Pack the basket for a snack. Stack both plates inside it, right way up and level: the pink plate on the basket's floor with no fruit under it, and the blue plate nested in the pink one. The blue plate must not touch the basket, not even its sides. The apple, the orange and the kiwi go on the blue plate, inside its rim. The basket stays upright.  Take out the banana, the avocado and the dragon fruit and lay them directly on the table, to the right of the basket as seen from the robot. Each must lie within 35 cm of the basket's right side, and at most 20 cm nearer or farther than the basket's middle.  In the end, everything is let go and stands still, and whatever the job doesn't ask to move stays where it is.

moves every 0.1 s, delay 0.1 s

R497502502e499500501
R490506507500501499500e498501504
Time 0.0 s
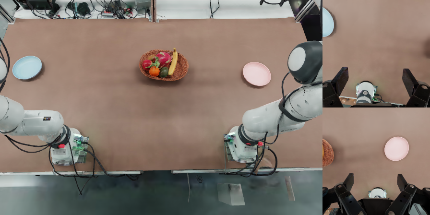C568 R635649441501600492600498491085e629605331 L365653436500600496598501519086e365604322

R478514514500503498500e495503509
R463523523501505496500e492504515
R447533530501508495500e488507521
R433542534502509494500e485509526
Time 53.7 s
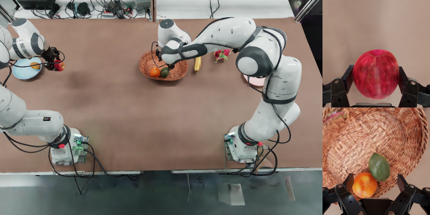C568 R512747423500600500568500427085e594626355 L336747423499600499508501600068e359607333

R500499498 L449495513501496499490
R499499498 L448497513500496499490
R499499498 L447498513500496500490
R499499498 L447499513499496500490
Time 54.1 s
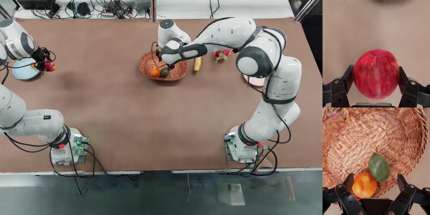C568 R512747423500600500568500427085e594626355 L320747422500600501504500600068e356608334

R500499498 L447499513499495500490
R500499498 L447499513499495499490
R500499498 L446498512499496499490
R500499498 L446498512499496499490
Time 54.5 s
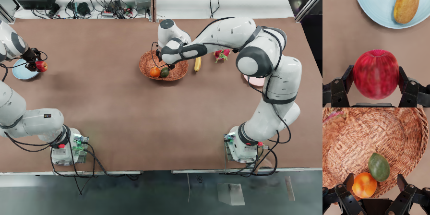C568 R512747423500600500568500427085e594626355 L306747421499600500500500600068e353610338

R500498499 L445498512499496499490
R500498499 L445498512499496499490
L445498513500496500490
L445498513500496500490
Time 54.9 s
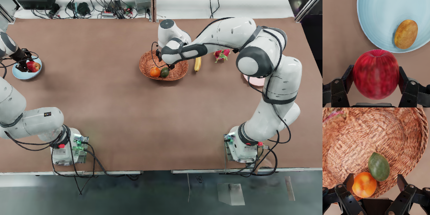C568 R512747423500600500568500427085e594625355 L292748420500600500496500600068e349612342

L460497513
L463498512
L466498513499498499490
L466497512
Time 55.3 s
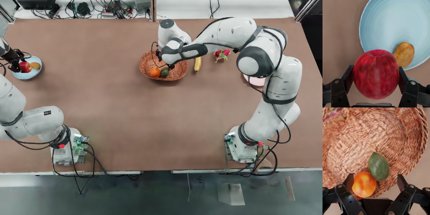C568 R512747423500600500569500427085e594625355 L281749420499600500494500600068e345615345

L471497512
L474500512
L479502512500499499490
L481504512
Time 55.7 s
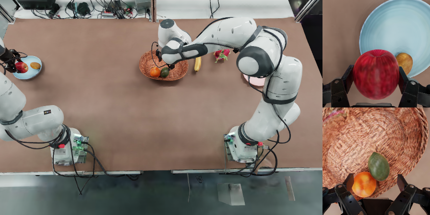C568 R512747423500600500569500427085e594625355 L274750420499600500493500600068e343617348

L483504511
L483503512
L484502512500499500490
L484501513
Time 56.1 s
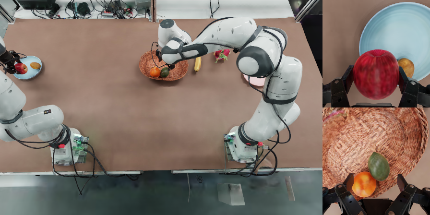C568 R512747423500600500569500427085e594625355 L272752420500600499492501600068e341619350

L484501513
L486499513
L488498513
L489496513
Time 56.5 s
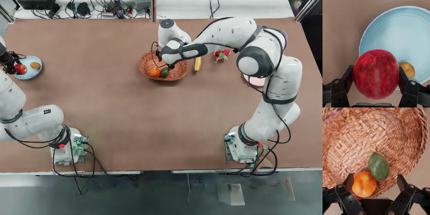C568 R512747423500600500569500427085e594625355 L270754419500600499492501600068e340620351

L490495513
L491495511
L493496509
L494496507
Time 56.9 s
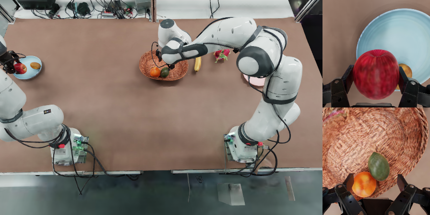C568 R512747423500600500569500427085e594625355 L269754421500600500491500600068e340621352

L494496506
L496498504
L497499502
L498499501
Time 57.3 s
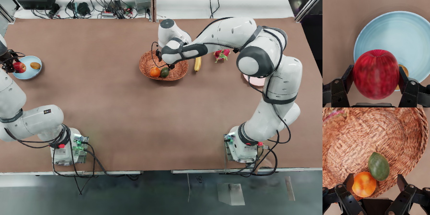C568 R512747423500600500569500427085e594625355 L268753422500600500491500600068e339622353

L498498501
L498498501
L498498501
L499498501
L499498501
L499498501
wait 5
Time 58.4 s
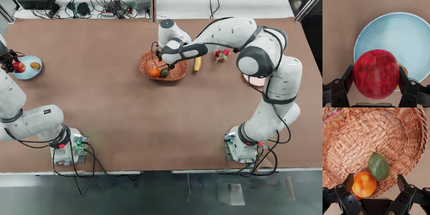C568 R512747423500600500569500427085e594625355 L267753423500600500491500600068e339622353

hold
hold
R504508498500498500500
R508516497500496500500
R508525497500494500500
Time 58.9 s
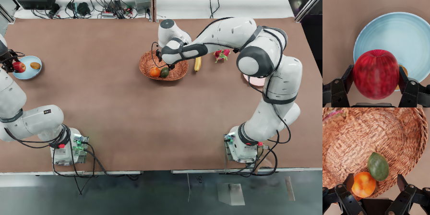C568 R512748422500600499569499428085e594625355 L267753423500600500491500600068e339622353

R505531500501492501500
R501535503501493501500 L500510500
R498538506501493501500 L500519500
R496532508502495500500 L500519500
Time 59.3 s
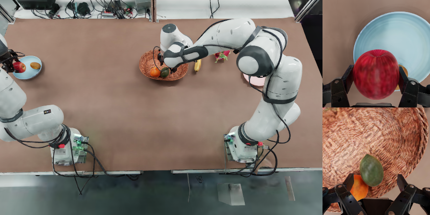C568 R515754420501600498573498432085e594626356 L268754423500600499491501600068e339622353

R495528510502496500500 L498522501
R494523510503497500500 L498520503
R494519511503498501500 L499518504
R493517511503498501500 L499515504
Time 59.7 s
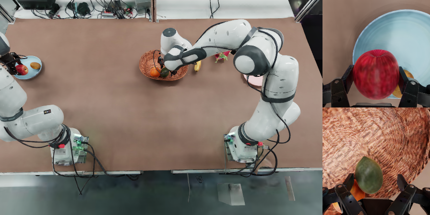C568 R516760419501600497575498434085e593628358 L268760422501600498491502600068e338625356

R494517511503498500500 L500513505
R494518510503498500500 L500511505
R494518510503498500500 L500510505
R494518511503498500500 L500510504
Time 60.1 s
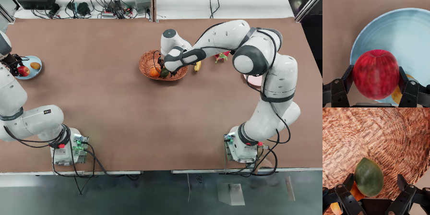C568 R516762419500600497575498434085e593629359 L268763422500600498491502600068e338627358

R494519511503499500500 L499510504
R493518511503499500500 L499509504
R493516510503499500460 L499506504502500500518
R493513510503498500460 L499504504502500500518
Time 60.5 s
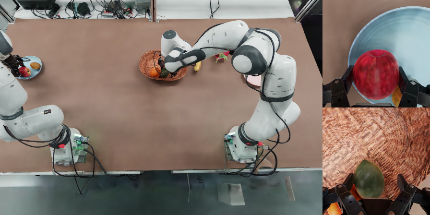C568 R516764419500600497575498434085e592630359 L268766422500600498491502600068e337628359

R492511510503498500460 L499502504502500500518
R492511511503498500460 L500502504502500500512
R493511510503499500460 L500502503
R493511510503499500460 L500502503
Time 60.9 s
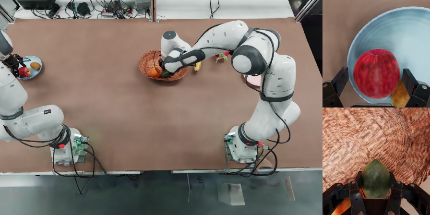C568 R516764419500600497575498434054e592630360 L267766422500600498491502600085e337628359

R493511510503499500460 L500502503
R493511510503499500490 L500502503
R493511510503499500490 L500502503
R493511510503499500490 L500502503
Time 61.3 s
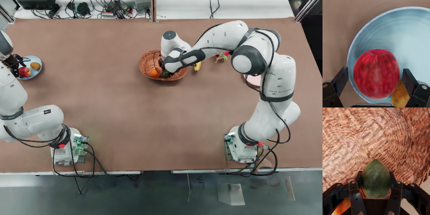C568 R516764419500600497575498434054e592630360 L268766422500600498491502600085e337628359

R493510509 L500502502
R494510508
R494510508
R495510507
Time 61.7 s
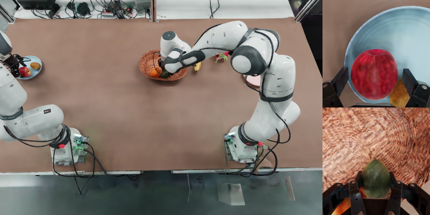C568 R515764420501600499577499436054e592631359 L267767423500600499491501600085e336628359

R495510507
R495510507
R495510507
R495510507
R495510507
R495510507
R495510507
R495510507
R495510507
R495510507
R495504507 L501487499
R495497507 L501474499
R495484507 L502460499
R496472506 L504449497
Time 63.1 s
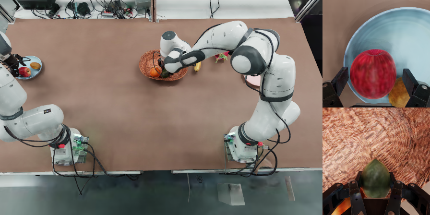C568 R515764420501600499577499436054e592631360 L267766423500600500491500600085e336628359

R497460503 L516449494499503500500
R501450499 L528455492498507500500
R509446494499498499490 L542469490498509501500
R517445489498494499490 L550481488497511501500
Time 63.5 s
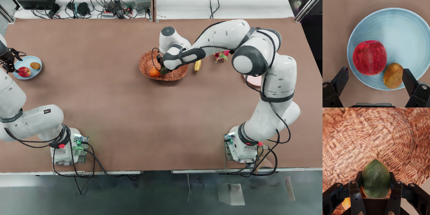C568 R513757424500600502576501436054e593629358 L270753425500600502495498600085e340622353

R531458485497490500490 L554488487497511501500
R542472480497487500490 L552491488498512501500
R552486476497486500490 L551491489499512501500
R555493474497486500490 L550491490499512501500
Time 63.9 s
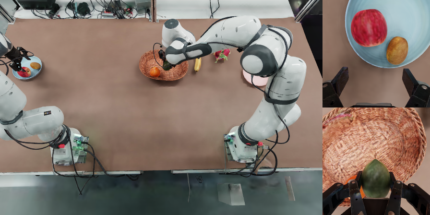C568 R519747424501600502582501443054e598623354 L285751425501600501507499600085e345617348

R553495473498485501490 L550490490499513501500
R552495473498485501490 L549489491499513501500
R551494473499485501490 L549489491500513502500
R551493474499485501490 L549489491500513502500
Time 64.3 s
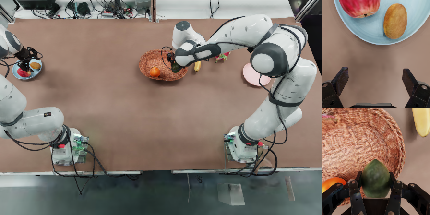C568 R533748421501600500590499457054e604618350 L299751424501600500519500598085e350613344

R551492474499485501490 L549490491500512501500
R551492475499485501490 L549490491500512501500
R551493475500485501490 L548490491500512501500
R551494476500485501490 L548490491500513502500
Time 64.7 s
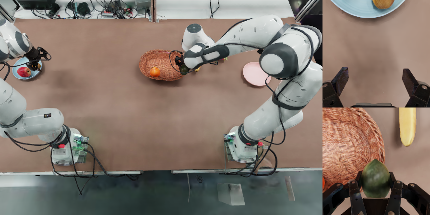C568 R546749418501600500596499472054e610613346 L314750424501600500531500595085e354610340

R550497475500485501490 L548490491500513502500
R549499476500485501490 L548490492500512502500
R547504476500486500490 L547490492500512501500
R546507477500486500490 L547490492500511501500
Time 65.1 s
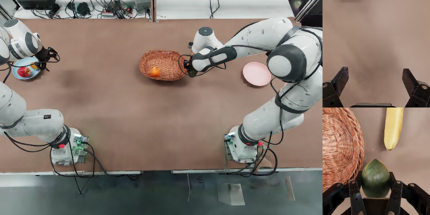C568 R559752414500600499599499487054e614610341 L329749424501600500544500590085e357609337

R540515479500488500490 L546490492500511502500
R535522482500489501490 L546490492501512502500
R524515486501493501490 L546490492501511502500
R515508490501496500490 L546491492501511502500
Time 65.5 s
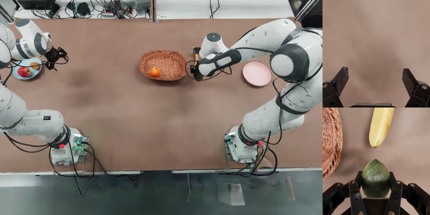C568 R570757411500600499600500499054e616610341 L343749424501600500555500583085e360607334

R508502493 L545491492500511502500
R505499495 L545491493500511502500
R505498496 L545491493500511502500
R505498496 L545491493500511502500
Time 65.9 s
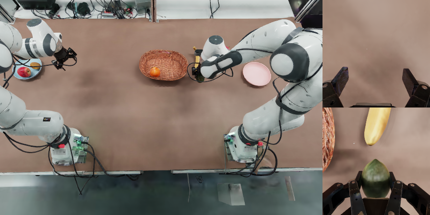C568 R572759410500600500600500501054e616610341 L358748423501600500565499576085e363606332

R505498496 L545491493500511502500
R505498496 L544491493500510502500
R505498496 L544490493500510502500
R504498496 L543490493500510502500
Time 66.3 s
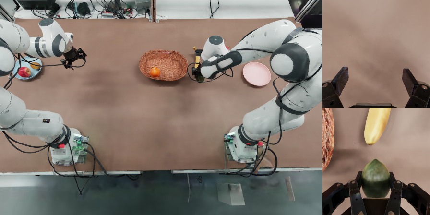C568 R572759409500600500600500502054e616610341 L373748423502600500574499567085e366606332

R504497497 L543490493500511502500
R503496499 L543490494500511502500
R503496500 L543490496500511503500
R503495500 L543490498500511503500
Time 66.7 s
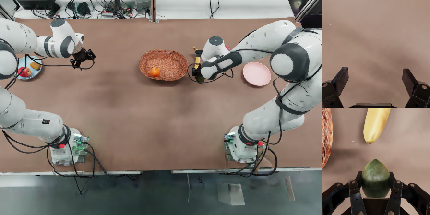C568 R572760409500600500600500502054e616610341 L387747422502600500582498557085e369606331

R503495500 L544490499500511503500
R503495500 L544491499499510502500
R503495500 L544493500499510502500
R503495500 L544495501499510503500
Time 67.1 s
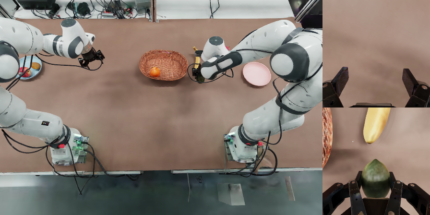C568 R572760409500600500600500502054e616610341 L401745421502600501589497546085e371606331

R502496499 L545497502499511503500
R502496499 L545499502498511503500
R501498498 L546500503498510503500
R500499498 L546500504498511503500
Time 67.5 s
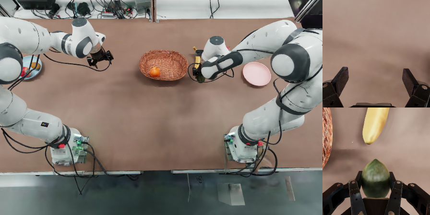C568 R573759409500600500600500502054e616609340 L415743420502600502594497535085e374607332

L546500504499511503500
L546500504499511503500
L546500504499511503500
L546500504499511503500
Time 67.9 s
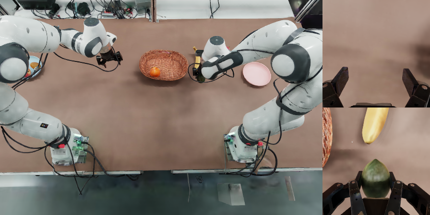C568 R573759409500600500600500502054e616609340 L429743420503600501597497523085e378609335

L546500504499511503500
L546500505499511503500
L546500505499512503500
L546500505499512504500
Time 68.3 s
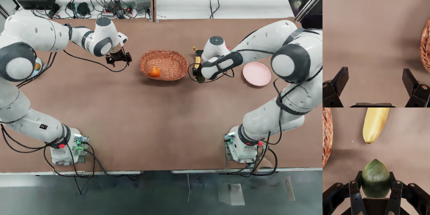C568 R573759409500600500600500502054e616609340 L444742419503600501599497512085e381611339

L547500505499512504500
L547501505499512503500
L548501506499512503500
L547501506499512503500
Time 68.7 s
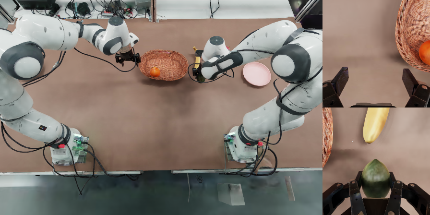C568 R573759409500600500600500502054e616609340 L458741419503600501600497499085e386614343

L547501506500513504500
L547501506500513504500
L548501506500512503500
L548501506500512503500
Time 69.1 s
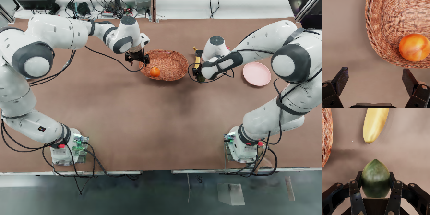C568 R573759409500600500600500502054e616609339 L472741419503600500599497487085e391619347

L533502507500509503500
L530502508500508504500
L527503508500507504500
L527502507501507504500
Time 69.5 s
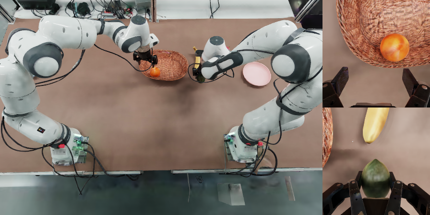C568 R573759409500600500600500502054e616609339 L483741419503600500597497477085e396623351

L521502506501506503500
L518505505501505503500
L513507505501504504500
L511508505501503504500
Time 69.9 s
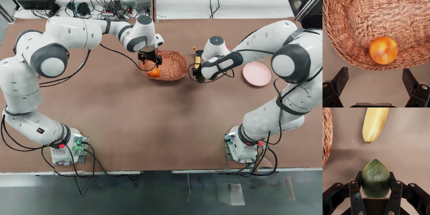C568 R573759409500600500600500502054e616609339 L490741419503600500596497472085e400627353

L511509505501502504500
L510508505501502503500
L510508505501502504500
L509507505501502504500
